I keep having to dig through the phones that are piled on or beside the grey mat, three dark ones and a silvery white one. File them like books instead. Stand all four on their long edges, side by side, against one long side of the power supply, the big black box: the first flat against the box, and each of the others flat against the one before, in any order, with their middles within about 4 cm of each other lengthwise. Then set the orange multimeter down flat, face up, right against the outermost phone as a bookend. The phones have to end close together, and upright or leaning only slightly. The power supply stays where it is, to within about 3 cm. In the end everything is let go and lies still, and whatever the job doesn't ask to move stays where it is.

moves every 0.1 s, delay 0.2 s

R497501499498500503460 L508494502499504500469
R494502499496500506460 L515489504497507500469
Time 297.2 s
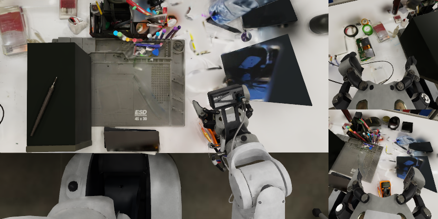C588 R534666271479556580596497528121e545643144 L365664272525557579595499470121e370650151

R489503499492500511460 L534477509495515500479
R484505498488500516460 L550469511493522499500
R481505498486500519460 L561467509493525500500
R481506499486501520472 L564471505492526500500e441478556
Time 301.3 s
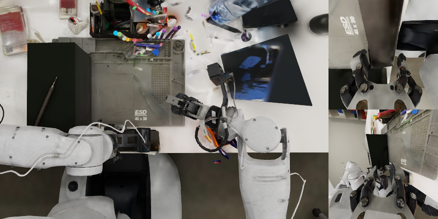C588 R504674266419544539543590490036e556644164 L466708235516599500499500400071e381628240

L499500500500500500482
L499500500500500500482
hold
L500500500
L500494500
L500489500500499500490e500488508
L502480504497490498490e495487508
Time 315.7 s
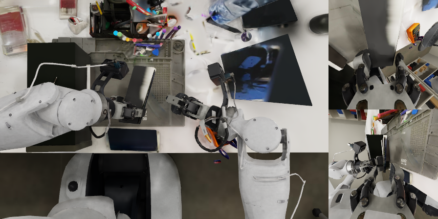C588 R504674266419544539544589489034e555645164 L480686259546589504587456476067e378636232

R465518509501501500500
R463518508
R467515507501501501500
R479510506
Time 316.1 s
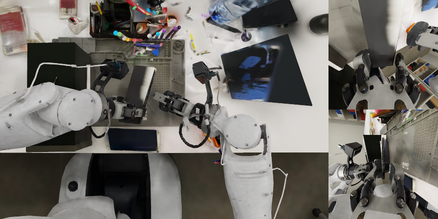C588 R496679269420544540544589490034e552648166 L480686259546589504587456476067e378636232

R487506503
R495503502500500500466
R498502501500500500466 Le503505496
R500501501500500500478 Le503505496
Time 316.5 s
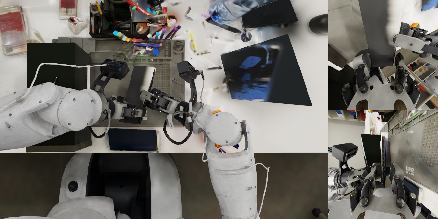C588 R486683270420543541544590490034e548651168 L480686259546589504587456476067e378636232

R501501501499500500487
R501501501499500500487 L498498500500500500523
R500501501500500500487 L496495500500501501523
R497504501 L492488497501503501519
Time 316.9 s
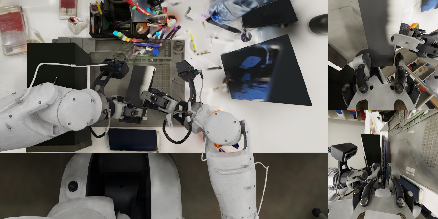C588 R486683271420543541543590490014e548651168 L480686260546589504587456476069e378637231

R493505502500498500490 L488484494502504501500
R484512503499494499490 L486487486507514503500
R477518505500492498490 L486492480511524504500
R471522506500491498490 L485497477515531505500e486486507
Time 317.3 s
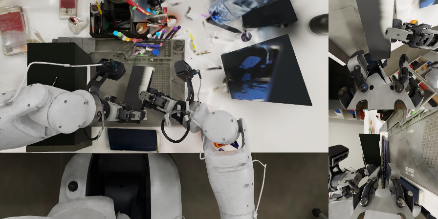C588 R484686271419544539544589490014e547652170 L477681257546589504585457470089e375634233

R469523506499490499490 L484500477516533506500e487485507
R468523506499489499490 L485503474516534506500
R469523507499490498490 L484504476517535506500
R471521507500491498490 L484507476516535507500
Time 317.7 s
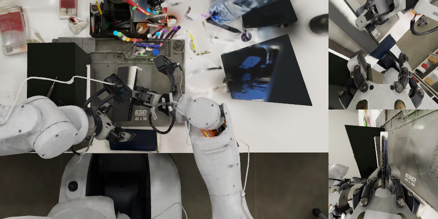C588 R473695273416547528548588496014e543655180 L472679248543590502564472429089e369628236

R473520506500491498490 L485508478516534507500
R479515504499494499490 L488507483513526505500
R484510503 L490506488510519504500e498484508
R489507501 L494504495506510502500e500486507
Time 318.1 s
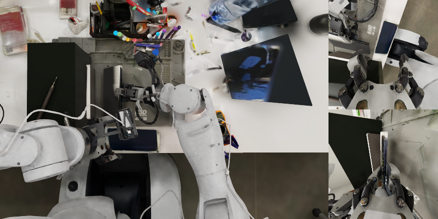C588 R463704275415550518551586501014e537657190 L468680240538592503528491404089e367622240

R491507500 L496502501503504502500
R493504501 L498501503
R495502501 L499501503
R497499501501500500514 L499501503
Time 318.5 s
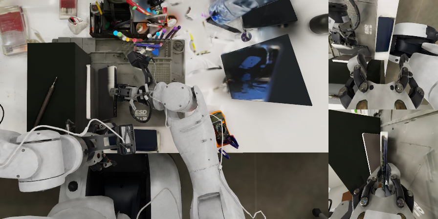C588 R458708275415550516551586501014e534658193 L466682236537593504511499401089e366617242

R497497501501500500510 L498501503
R494491500500500500508 L499501502e501492504
R490488500 Le501491504
R485485499 L499500502
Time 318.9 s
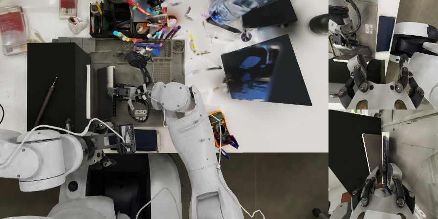C588 R457708275415550516551586502023e533658193 L466682236536593504511500401089e366617242

R482484499
R481486499
R482490499
R485494500
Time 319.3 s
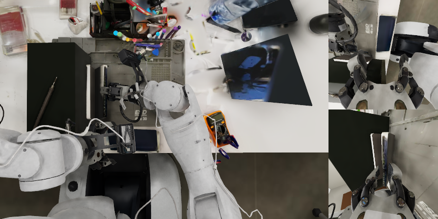C588 R452703275415550516551586501023e532658193 L466682237535593504511501401089e367615243

R488496500
R493498500 Le501493503
R495498500 Le501493503
R503495501 L500501501
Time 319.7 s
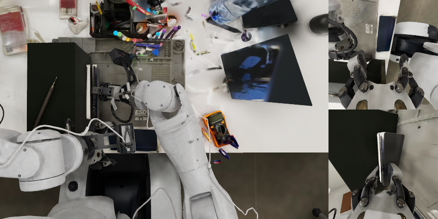C588 R447701275415550516551586501023e530659194 L466682237535593504511501401089e367615243

R509492501 L501503500
R526486500500501501512 L501509499500501502500
R538482499500503501512 L500515499500503504500
R550479496500506501508 L500521499499504505500
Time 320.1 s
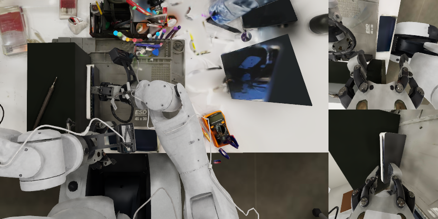C588 R447699275415550516551586502023e530659194 L466682237535593505511501401089e367614244

R554476492501507501500e525493468 L500524500499504506500
R558477490500508501500e525491465 L500524499499504506500
R558476491500509502500 L500524499499504506500
R559477491500509501500 L500524500500504506500
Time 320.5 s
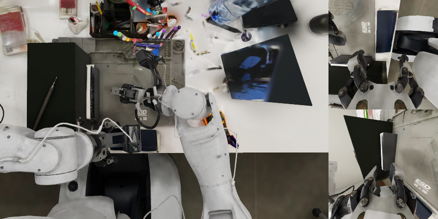C588 R467689273415547522548588498034e541656184 L466690237529596502505501400089e372615245

R559477490500509501500 L500525500500504506500
R557478490500508501500 L499524499499504506500
R554479490500508501500 L499523499499503506500
R539484493500506501500 L499516500500502504500
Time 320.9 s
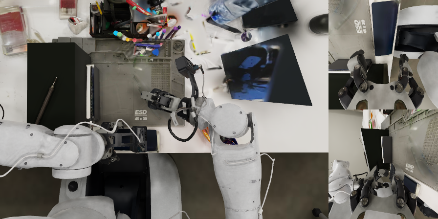C588 R490680269417545533545589493034e549651171 L466700237521598501499501400089e379617245

R526490495500503500500e514486489 L499511500500502503500
R511495497e511490495 L499505500
R505499499 L499502500
hold
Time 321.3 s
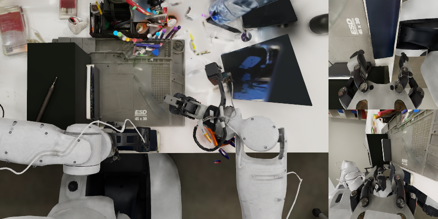C588 R503674266418543538543590490034e554646165 L466705237516599500496501400089e383619245

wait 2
L499505500
L500509500
L500514500
L500518499
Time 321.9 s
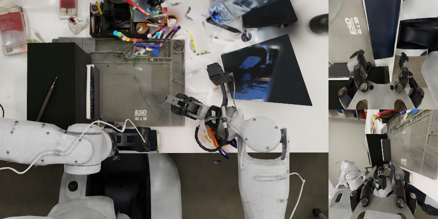C588 R504674266419544539544589490034e555645164 L466706237515599500496501400089e383619245

L499517499
L499514498
L500509499
L500506499
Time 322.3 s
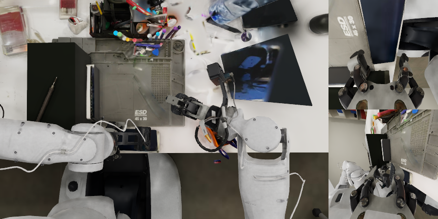C588 R504674266419544539544589490034e555645164 L466713237515599500496501400089e384622244

L501502500500500499463
L501501500500500499463
L500500500500500500474
L500500500500500500482
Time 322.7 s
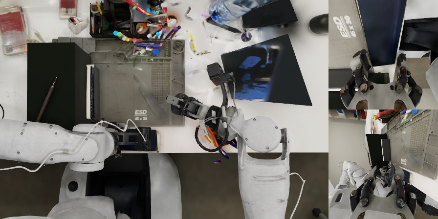C588 R504674266419544539544589490034e555645164 L466714236516599500496501400075e384623243

L500500500500500500482
L500500500500500500482
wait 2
L500495500500499500490
L500490500
L501479503497491498490
L503470507495482495490
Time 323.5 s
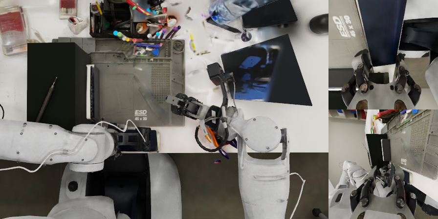C588 R504674266419544539544589490034e555645164 L466714236516599500496500400071e384622243

L507465514493473493490
L509464516491467491490
L513468521490464491490
L514471523489464491490
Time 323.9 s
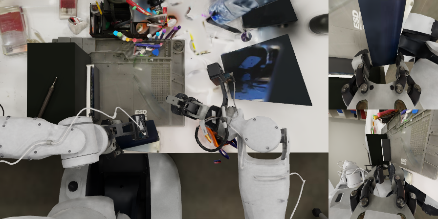C588 R504674266419544539544589490034e555645164 L467703239522597497525491404071e378622243

L517475527490464491490e494520486
L518478530490463491490e499523484
L520482529489463490490
L521483530490465490490
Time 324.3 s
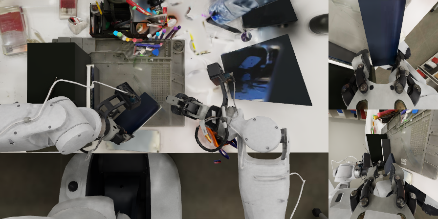C588 R504674266419544539544589490034e555645164 L471693247533594497563476426071e374626239

L516488523492473493490
L512491517494480495490
L507496508496490497490
L503498503499497498490e504508493
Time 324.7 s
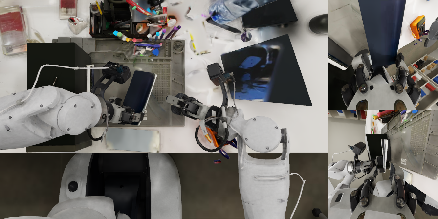C588 R504674266419544539544589490034e555645164 L479687258544590504586459470071e376634233

Le502506495
L502498500
L502497500
L501498501
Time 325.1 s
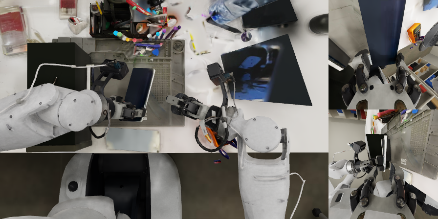C588 R504674266419544539544589490034e555645164 L480687259545589505587457476071e378637231

L500499501
hold
hold
hold
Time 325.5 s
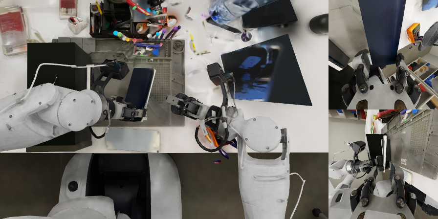C588 R504674266419544539544589490034e555645164 L480686259546589504587456476071e378637231

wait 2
R494503502
R488506503
R474512506
R464517509
R463516508
R469514507
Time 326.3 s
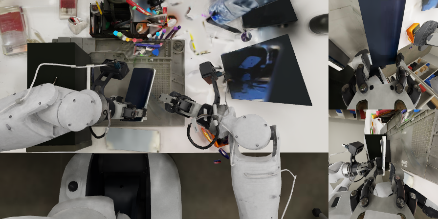C588 R498677268419544539544589490034e553647166 L480686259546589505587456476071e378637231

R480510505
R488506503
R495503503500500501465 Le504505495
R498502502500500501465 Le504506495
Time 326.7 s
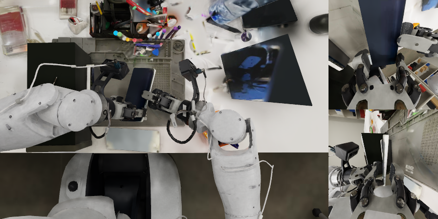C588 R487682270419544538544589490034e549651169 L480686259546589505587456476071e378637231

R499501501500500500478 L502499499
R499500501500500500490
R499500501500500500490 L499496500500500500520
R499501500500500500490 L498493500500500500520
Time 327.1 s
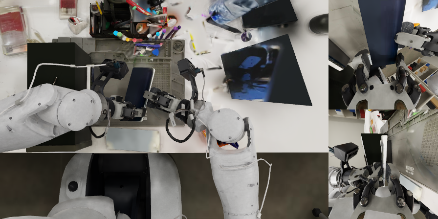C588 R487683271419544538543590490011e548651170 L480686260546589505587456476071e378638230

R496503501500499500490 L493487497501502501516
R493506502500498500490 L487484496502504501500
R485514503500495499490 L485487488507514502500
R478521504500493498490 L485492481511524504500
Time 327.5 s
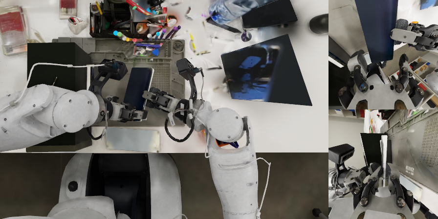C588 R486683271418544537544590490011e548652171 L479682258546589504586456474089e377637231

R473525506499491498490 L485497477514530506500
R472526506500490498490 L484499478516533506500e487483510
R472526507500490498490 L484502477517535506500e488483509
R471526507500490498490 L484504477517534506500
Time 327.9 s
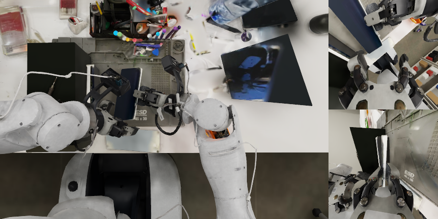C588 R477692272416546529547588495011e545654179 L474679250543590502572467439089e371631235

R473524506500492498490 L485507478516534506500
R475522505500493498490 L485508478516534506500
R480517503500496499490 L488507484513526505500
R484512502 L490506488510519504500e498483509
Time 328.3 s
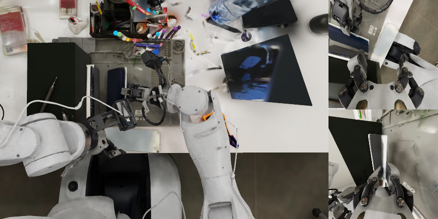C588 R468702275415549519550587500011e539656188 L469680242540592502539485409089e367625238

R490508501 L494504496506509502500e500485508
R493505500 L496502502503503502500
R496500501500500500514 L498500504
R497498500500499500511 L499500504
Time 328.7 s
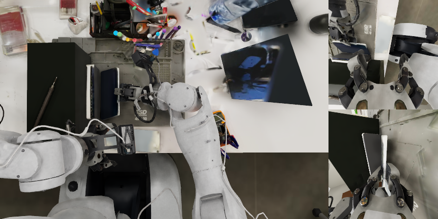C588 R461708275415550516551586502011e535657192 L466682236537593503512499401089e366619241

R495493500500500500509 L499501503
R491489500 L499501503e500492504
R485485499 L499500502e500491505
R482485499 L499500503
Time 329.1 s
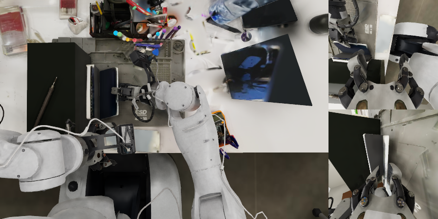C588 R460706276415550516551586501021e534658193 L466682236536593504512500401089e366618242

R481488498
R482491499
R485494499
R487495500
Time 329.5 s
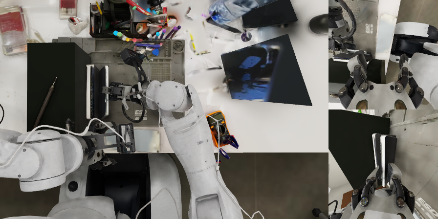C588 R453701275415550516551586501021e532658193 L466682237535593505512501401089e367616243

R491498500 Le500491504
R494498500 Le501491504
R501497500
R506495501 L500501500
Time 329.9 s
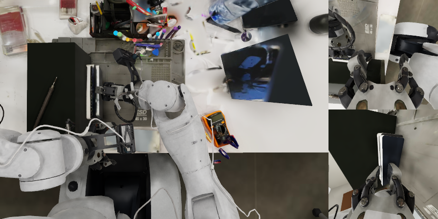C588 R449700275415550516550586502021e531659193 L466682236536593504512500401089e367615243

R520489500 L500508500500501501500
R532484499500502500500 L500514499500503503500
R546480497500505501514 L500521498499505505500
R552478492500507501514 L500525498499505506500
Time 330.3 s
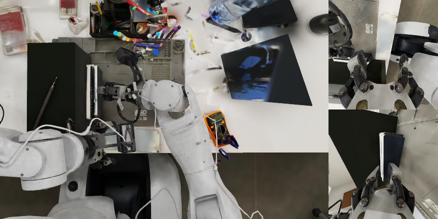C588 R453697275414549516550587502021e534658191 L466684237535594505510501401089e368614244

R558477490500509501509 L499528499500505506500
R558476489500509502500 L499529498500505506500
R559477489500509501500 L499528498499505506500
R558477489500509501500 L499528499499505507500
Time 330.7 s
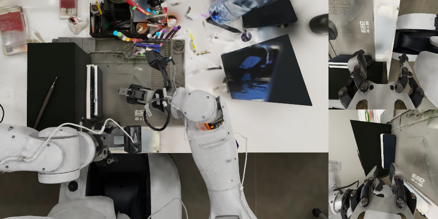C588 R470688273415547523548588498034e543655183 L466692237528596502504501400089e372616245

R556478490500508501500 L499527500500505506500
R554479490500508501500 L499526499500505506500
R539485493500506500500 L499519499499504504500
R525491495500504500500 L499512500499502503500
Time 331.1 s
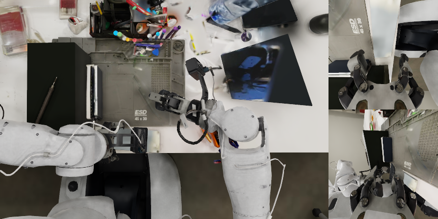C588 R495677268417544535544589491034e552648169 L466704236519598500495501400089e380619245

R511496497 L499505500
R505499498 L500502499
hold
hold
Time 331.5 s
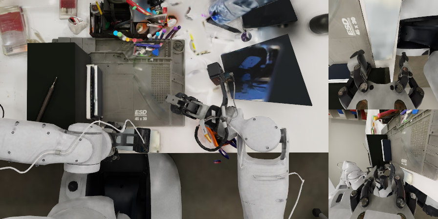C588 R504674266419543539543590489034e554646164 L466708236516599499493500400089e383620244

hold
hold
hold
hold
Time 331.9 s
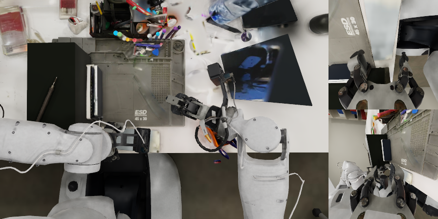C588 R504674266419544539543590489034e554646164 L465708236515599499493500400089e383620244

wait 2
L500504501500500500494
L500508501500501500494
L500515501500501500495
L500519501
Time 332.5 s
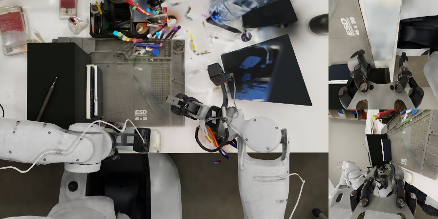C588 R504674266419544539543590489034e554645164 L466709236516599499493500400087e383620244

L499517499
L499513498
L500508497
L500505496
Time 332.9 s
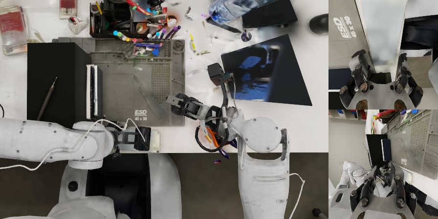C588 R504674266419544539543590489034e554645164 L466715237516599499492500400083e384622243

L500502496
L500502497
L499502497500501500470
L499501497500501500470
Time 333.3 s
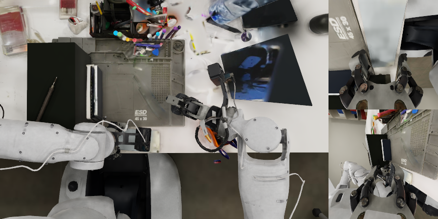C588 R504674266419544539543590489034e554645164 L466716237516599499492500400083e385623243

L498501495499500500479
L498501497499500500486
L498501498499500500486
L499501498500500500486
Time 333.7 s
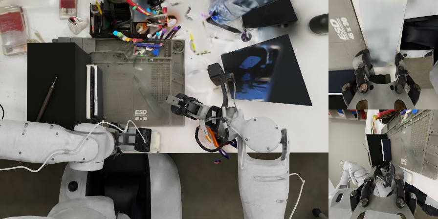C588 R504674266419544539543590489034e554645164 L466716236516599500492501400067e385623243

L499501498
L498501499
L499496499
L499491499499499500490
L502479503497491498490
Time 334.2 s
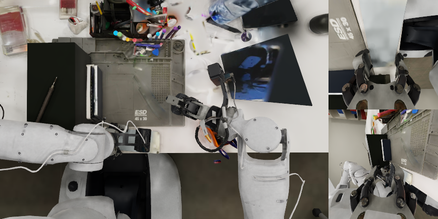C588 R504674266419544539543590489034e554645164 L466716236517599500492501400067e384623243

L507469509496482496490
L511464514494473493487
L513463516492467492500e481509491
L514466521490464492500e484513489
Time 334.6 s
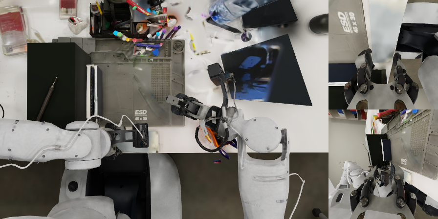C588 R504674266419544539543590489034e554645164 L466708236519598496510494401054e381623243

L500500500500500500500
L500500500500500500500
L501497498497493500500
L505492508499494498500
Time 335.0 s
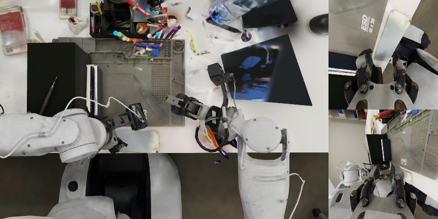C588 R504674266419544539543590489034e554645164 L468702239525597495534486407053e376625240

L501498502
L501498502
L501498502
L501498502
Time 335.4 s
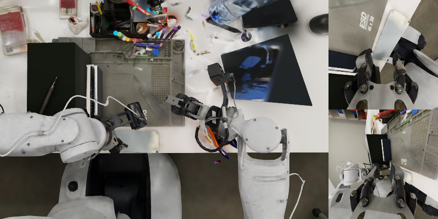C588 R504674266419544539543590489034e554645164 L469700240526596494539484409053e376626240

L501498502
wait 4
L500503499502503501530
L501505497503507502530
L502512491504515505520
L502518490506520507500
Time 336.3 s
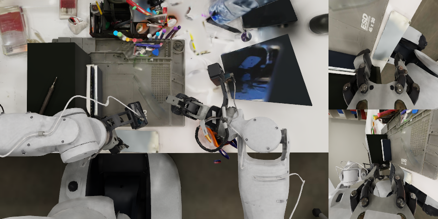C588 R504674266419544539543590489034e554645164 L469700240526596495538485409062e376625240

L501522489507523507500
L500524491507523508500
L500524494505518507500
L500523497503512505500
